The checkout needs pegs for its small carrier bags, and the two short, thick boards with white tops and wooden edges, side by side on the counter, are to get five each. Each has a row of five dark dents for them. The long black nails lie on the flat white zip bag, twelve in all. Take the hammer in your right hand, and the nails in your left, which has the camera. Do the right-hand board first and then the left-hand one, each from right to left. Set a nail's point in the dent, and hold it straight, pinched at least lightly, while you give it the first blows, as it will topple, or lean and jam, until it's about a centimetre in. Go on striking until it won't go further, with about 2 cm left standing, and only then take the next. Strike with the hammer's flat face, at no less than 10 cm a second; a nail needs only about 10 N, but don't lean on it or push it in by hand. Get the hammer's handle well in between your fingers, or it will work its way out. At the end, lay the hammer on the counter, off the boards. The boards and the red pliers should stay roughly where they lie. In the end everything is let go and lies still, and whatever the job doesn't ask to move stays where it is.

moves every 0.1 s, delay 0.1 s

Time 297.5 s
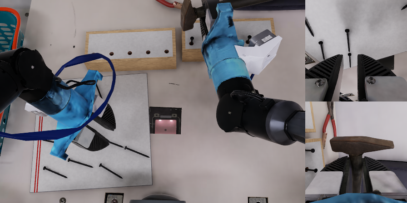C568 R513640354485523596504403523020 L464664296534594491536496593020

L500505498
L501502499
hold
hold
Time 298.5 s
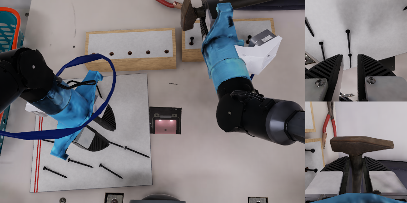C568 R513640354485523596504403523020 L464665296534594489536498593020

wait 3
L501495500502500499500
L501489500505500498500
L501496499502500499500
L500504499498500500500
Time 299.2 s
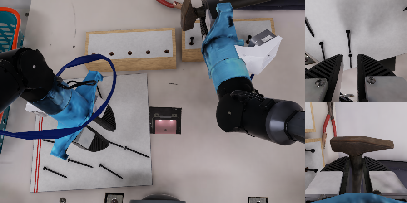C568 R513640354485523596504403523020 L464665296534594490536497593020

L500506498497500501500
L500504498
hold
hold
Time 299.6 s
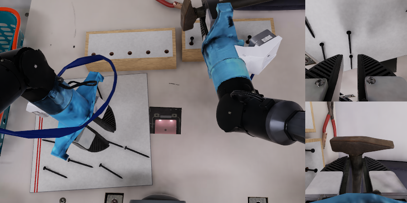C568 R513640354485523596504403523020 L464666296534593488536499593020

hold
L500495500502500499500
L500489500505500498500
L500496500502500499500
L500504499498499500500
L500506498497499501500
L500504498
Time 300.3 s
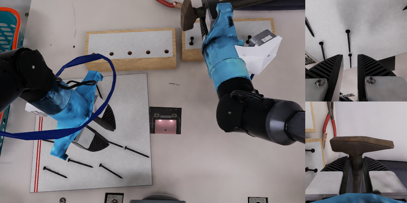C568 R513640354485523596504403523020 L464665296534594490536497593020

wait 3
L500496500502500499500
L500490500505500498500
L500496500502500499500
L501504500498500500500
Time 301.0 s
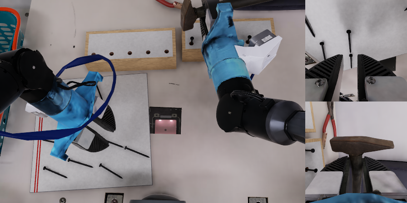C568 R513640354485523596504403523020 L464665296534594490536497593020

L501505499
L501503500
hold
hold
